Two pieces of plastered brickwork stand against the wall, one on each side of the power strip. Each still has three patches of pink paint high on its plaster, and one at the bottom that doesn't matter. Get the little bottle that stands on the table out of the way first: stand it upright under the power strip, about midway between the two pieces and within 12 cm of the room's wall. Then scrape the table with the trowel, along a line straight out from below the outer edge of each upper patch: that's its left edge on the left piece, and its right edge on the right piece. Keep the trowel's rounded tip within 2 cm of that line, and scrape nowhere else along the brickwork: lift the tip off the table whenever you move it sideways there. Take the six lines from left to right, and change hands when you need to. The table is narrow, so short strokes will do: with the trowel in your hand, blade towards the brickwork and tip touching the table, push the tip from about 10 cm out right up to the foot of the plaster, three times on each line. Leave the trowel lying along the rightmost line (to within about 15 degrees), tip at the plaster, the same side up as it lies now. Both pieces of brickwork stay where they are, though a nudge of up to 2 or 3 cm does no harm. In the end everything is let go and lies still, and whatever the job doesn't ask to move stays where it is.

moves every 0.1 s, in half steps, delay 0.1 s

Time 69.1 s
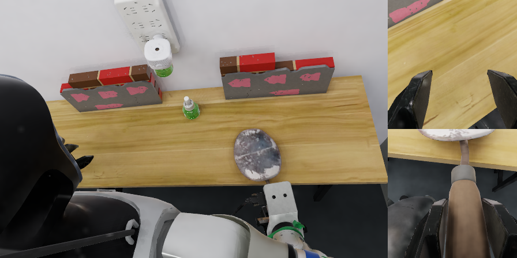C562 R513671285491579561599502511031e534594242 L399657323542567561583500444055e373591269

R516518484495496492490
R516514480493498493490
R516512480491498493490
R516512480491498493490
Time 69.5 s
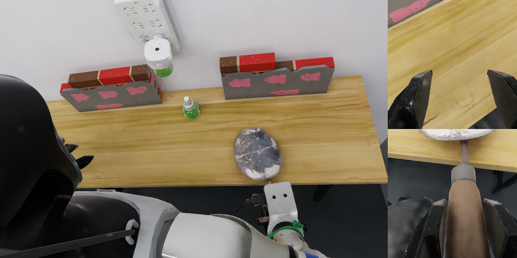C562 R513672286491578562599502512031e534596242 L399657323542567561583500444055e373591269

R516512480491498493490
R516510478491498493490
R514510482493498495490
R508508485496498496490
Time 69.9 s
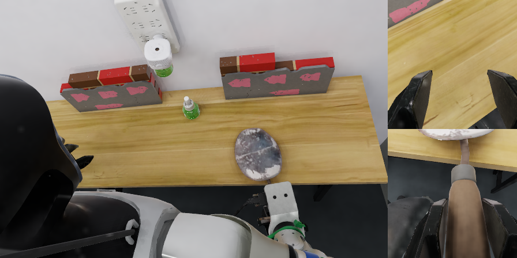C562 R514672285491579561599501513032e534596242 L399657323542567561583500444055e373591269

R505506491
R502502496
hold
hold
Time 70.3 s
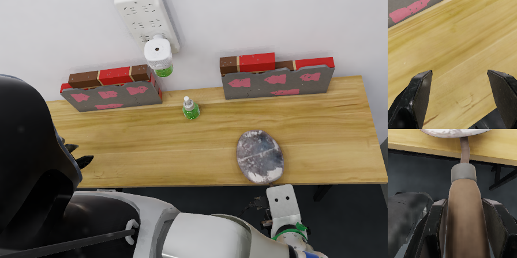C562 R515673284492580560599500514031e534596242 L399657323542567561583500444055e373591269

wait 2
R497502512
R496504523
R498506555
R503502582
R505500602
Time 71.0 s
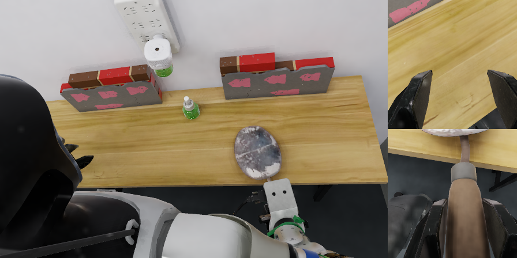C562 R514674289491580559599499515031e534597244 L399657323542567561583500444055e373591269

R508498606
R508498590
R508496572
R509496541
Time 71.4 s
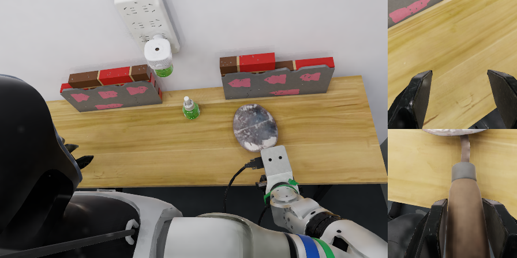C562 R515675305491580559599499515031e534602251 L399657323542567561583500444055e373591269

R507494523
R503492492
R500492466
R497488436
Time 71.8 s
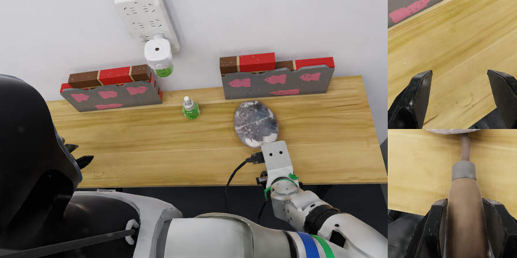C562 R515676305492582557599500514031e533602252 L399657323542567561583500444055e373591269

R494486426506500501490
R490484427508500501490
R489484435510500501490
R491484455510498501490
